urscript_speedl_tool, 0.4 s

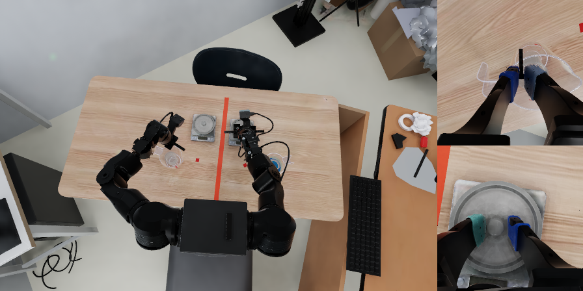R 119 1148 440, -2 81 58, 100 0 3, 19. L -182 1058 339, 5 100 8, 84 0 -54, 7. Camera 1182, 1 96 30, 100 -1 0

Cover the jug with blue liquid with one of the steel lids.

speedl(in_tool([0.005, -0.002, -0.001, 0.00, 0.01, 0.00]), a=5) # right
rq_move(255) # right
speedl(in_tool([-0.063, 0.025, -0.014, 0.01, -0.12, 0.03]), a=5) # left
rq_move(255) # left
